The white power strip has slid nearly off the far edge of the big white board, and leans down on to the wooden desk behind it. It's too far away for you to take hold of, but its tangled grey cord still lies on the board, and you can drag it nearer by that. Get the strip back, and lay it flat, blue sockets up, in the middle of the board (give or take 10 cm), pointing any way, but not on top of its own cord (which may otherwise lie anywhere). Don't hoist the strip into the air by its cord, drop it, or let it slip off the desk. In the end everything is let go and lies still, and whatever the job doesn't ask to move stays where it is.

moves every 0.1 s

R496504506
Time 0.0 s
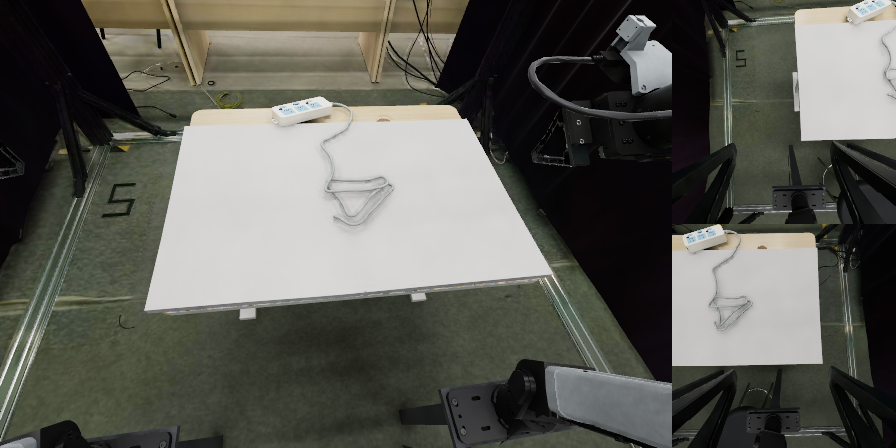C556 R581564326494588546599500512098 L406564310494588547600502508098

R491507512502500500500
R484514523503501500495
R480519531504502500495
R479519537505503501500
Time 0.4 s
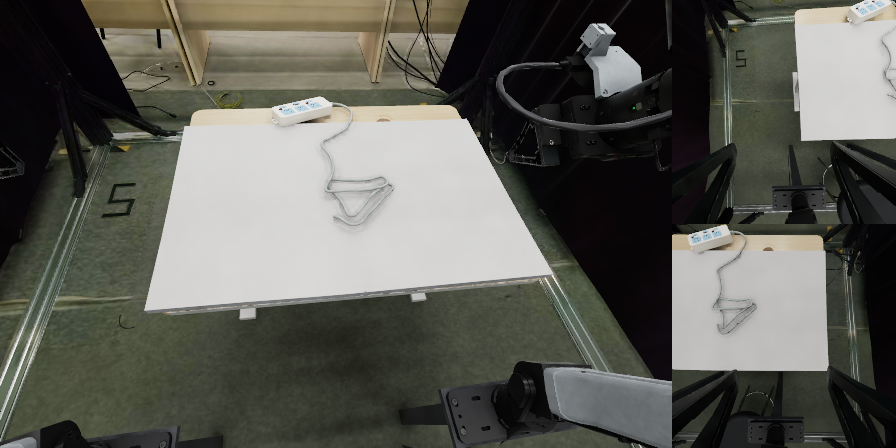C556 R575569331492588547599500515094 L406564310494588547600502508098

R480518540506504501495
R480517542507505501495
R479517542508505500500
R484512533507505500500
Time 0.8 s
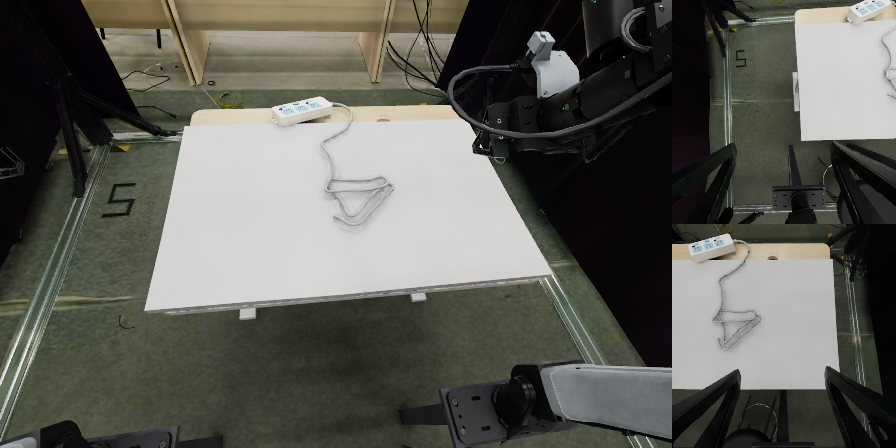C556 R568576341493586550599500514090 L406564310494588547600502508098

R485512533507505500495
R483513535507505501495
R479517539507504501500
R483516532506504501500
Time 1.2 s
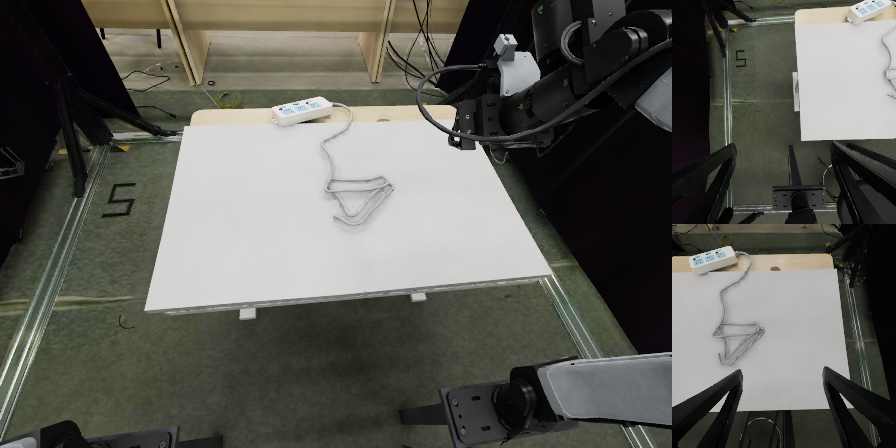C556 R562581351493584554599500512086 L406564310494588547600502508098

R484514532506504500495
R482513534507504500495
R478516539507503500500
R482513532506503501500
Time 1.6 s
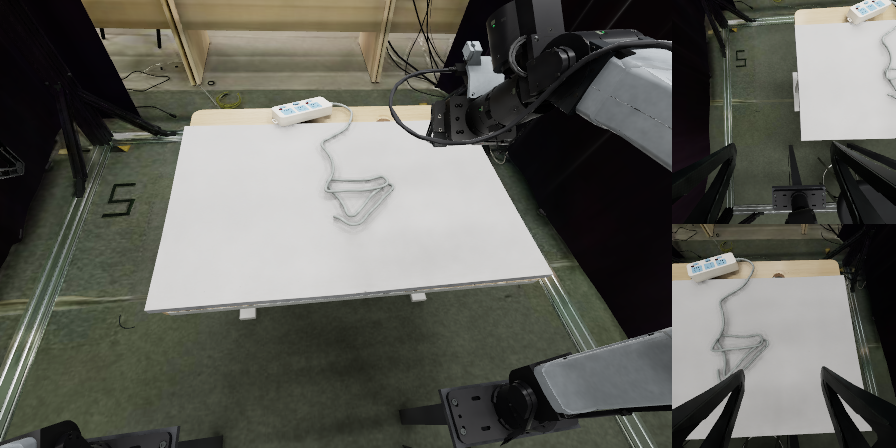C556 R555588361494582557599499511082 L406564310494588547600502508098

R483511533507503501495
R482509535508504501495
R477513539509503501500
R481510533507503501500
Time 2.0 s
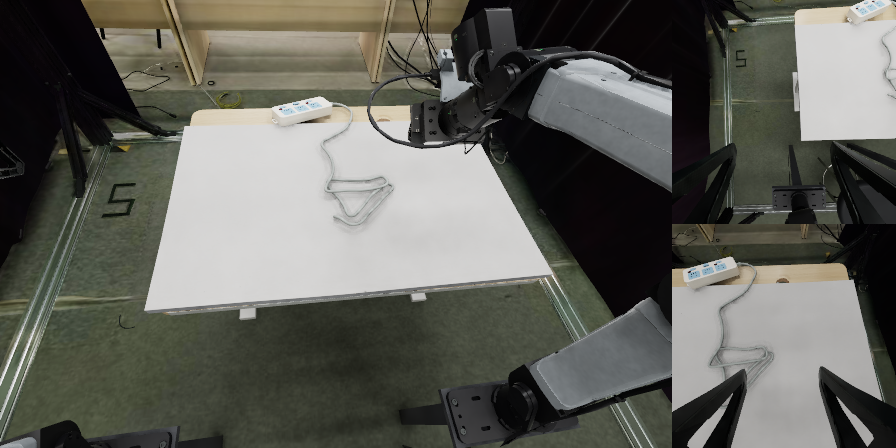C556 R550594368495580559600499510078 L406564310494588547600502508098

R481505535509503501495
R480502538510504501495
R476504543511504501500
R480505535508503501500
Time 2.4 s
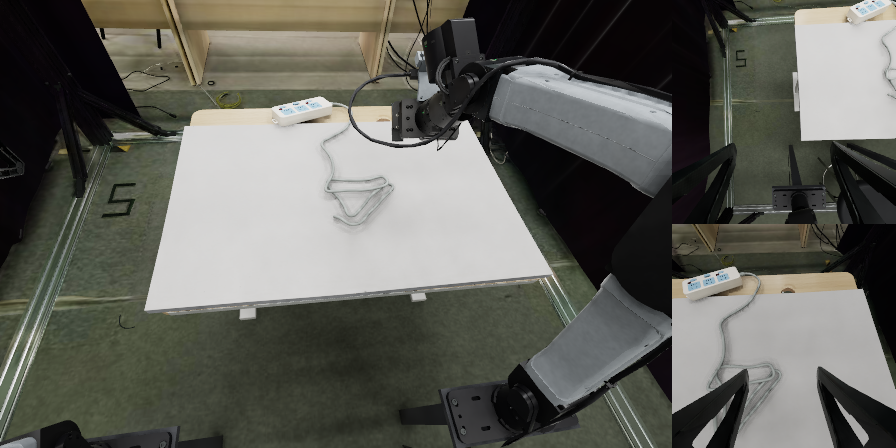C556 R543600378496577564600499508073 L406564310494588547600502508098

R481507534508503501500
R480506536508503501500
R476508541509503502500
R479507533508503501500
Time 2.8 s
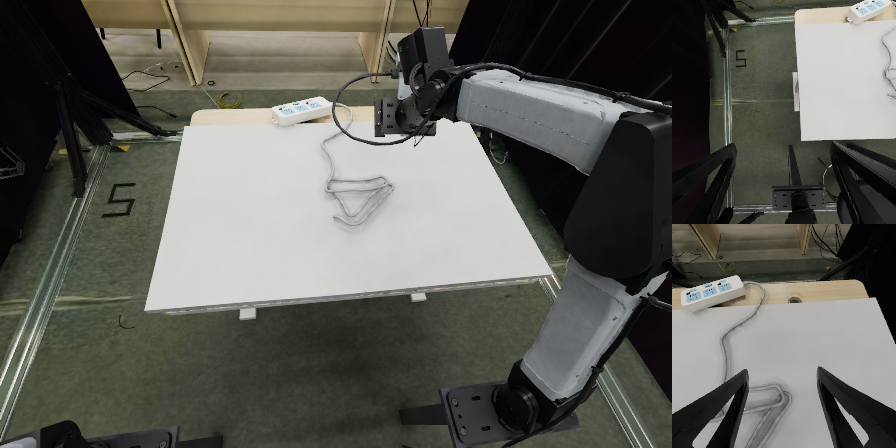C556 R538604387496574567600499507073 L406564310494588547600502508098

R480509532507503501492
R480508534508503501492
R476509540509503501495
R480509532508503501500
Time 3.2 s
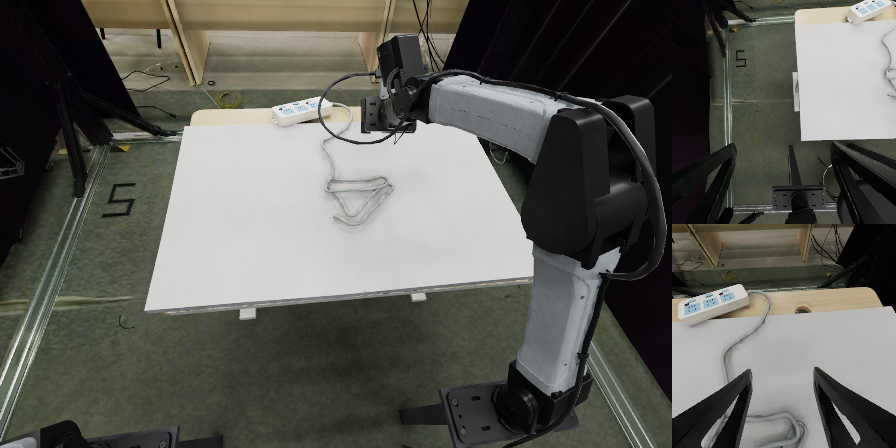C556 R532609396496571570600499506066 L406564310494588547600502508098

R480511531507503501495
R479510532507503501495
R476510539508504501500
R481510530507503501500
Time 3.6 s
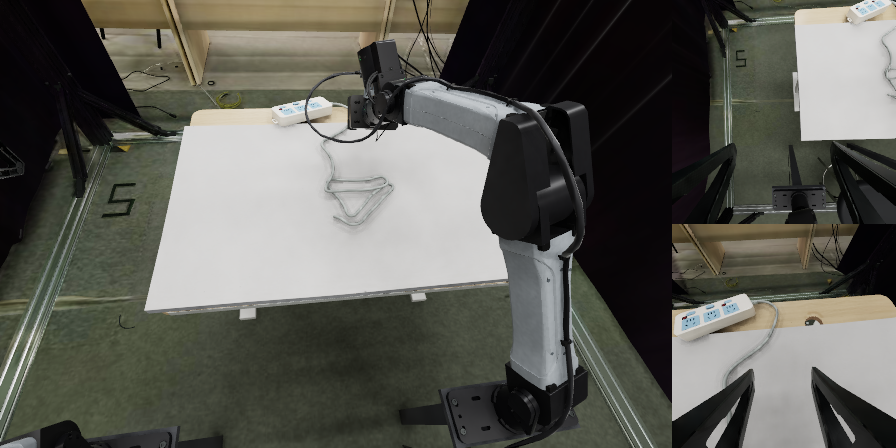C556 R525613406497568574600499505061 L406564310494588547600502508098

R482515528506503500500
R482517529505503500500
R479518536507503501500
R485516524504503500500
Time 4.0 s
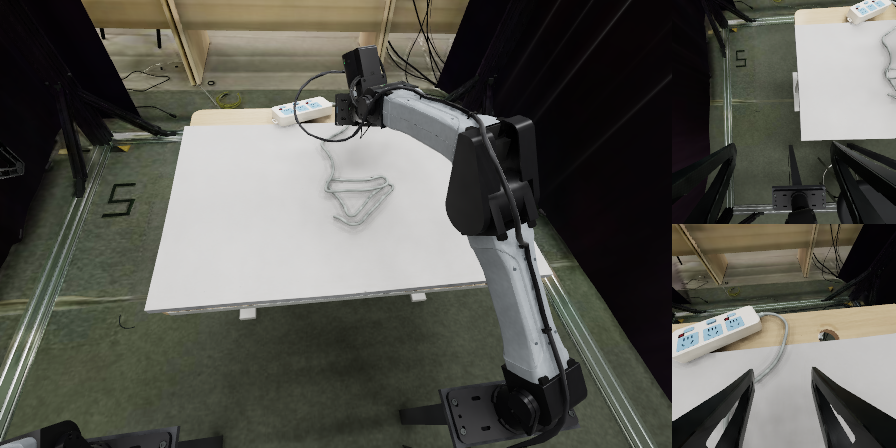C556 R519618416497563578600500504061 L406564310494588547600502508098

R491524517502503499495
R494525514501503499495
R495525516
R496525512
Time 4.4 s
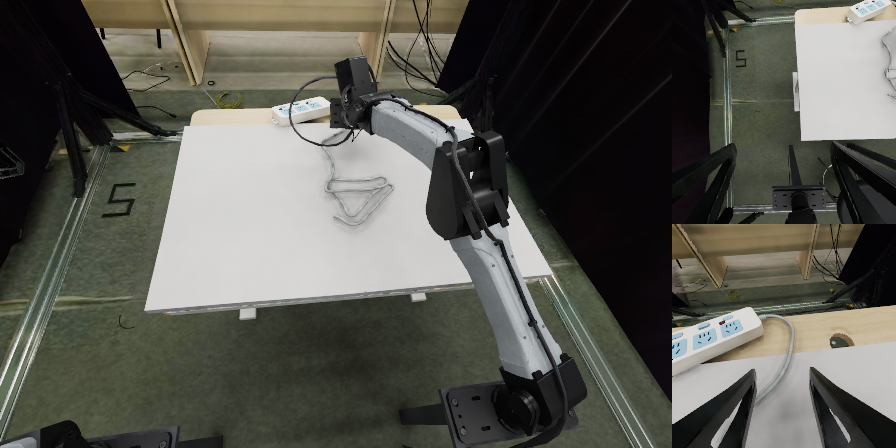C556 R517625421497561579600501503057 L406564310494588547600502508098

R499524507
R501521504
R502517503
R501515504
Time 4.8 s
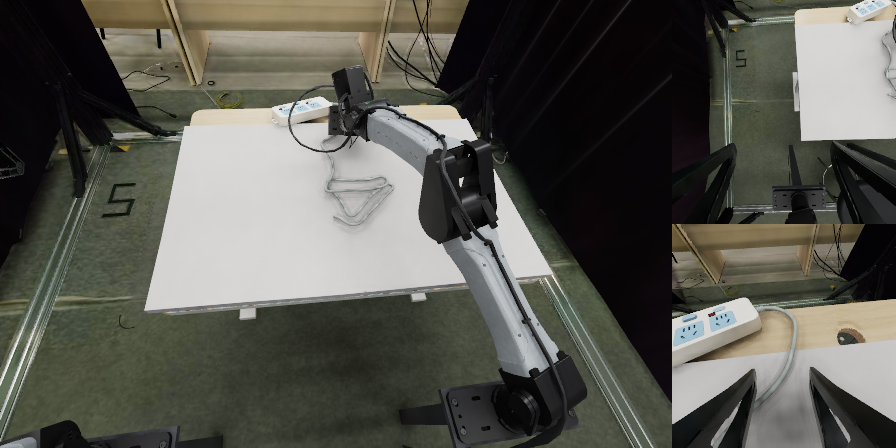C556 R516630422498563578600500503057 L406564310494588547600502508098

R501513505
R501511505
R501511505
R501511505
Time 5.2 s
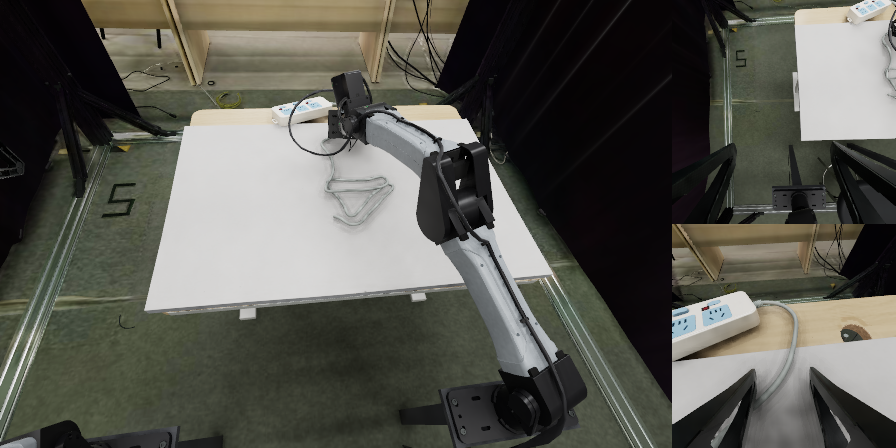C556 R516633422498563577600499503057 L406564310494588547600502508098

R501510504
R501509504
R501509503
R502510502
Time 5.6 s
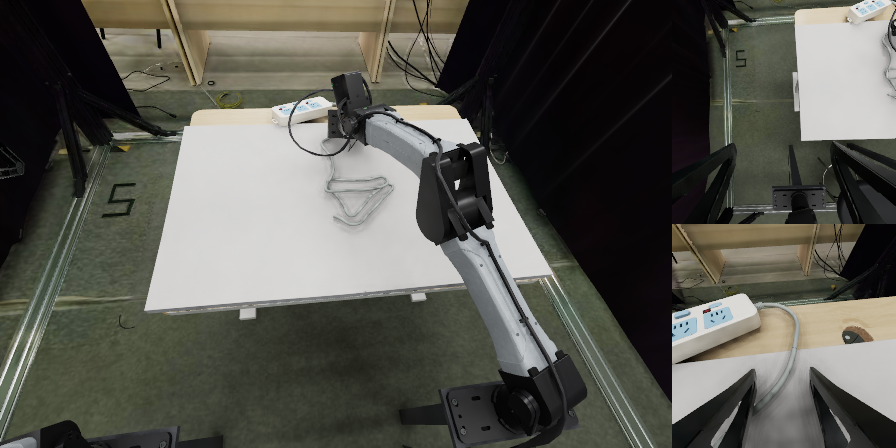C556 R516633422498562578600500503057 L406564310494588547600502508098

R502510502
R502510502
R502510502
R502510502
R502510502
R502509502
R502509502
R502509502
R502508502
R501503502
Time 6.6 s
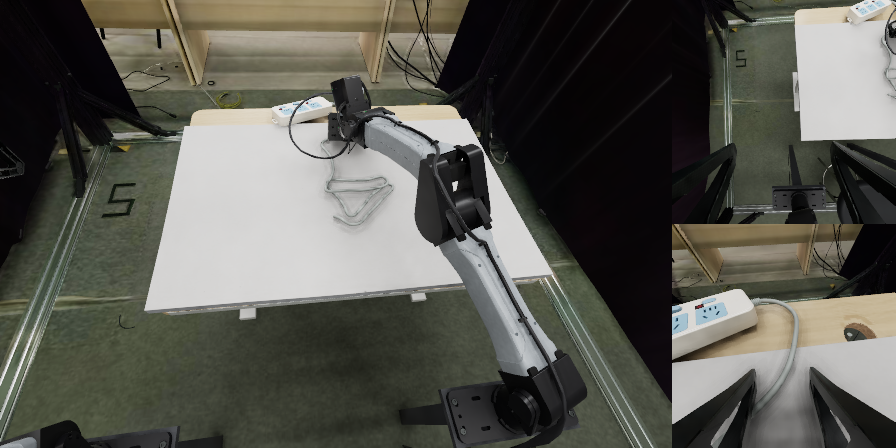C556 R516635423499562578600500502057 L406564310494588547600502508098

hold
hold
hold
hold
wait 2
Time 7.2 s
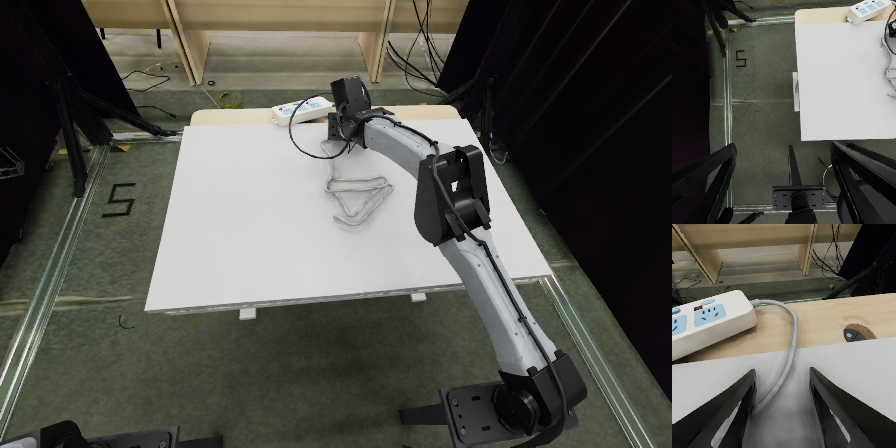C556 R517635423499562579600500501057 L406564310494588547600502508098

hold
hold
R500501499500500500460
R500501499500500500460
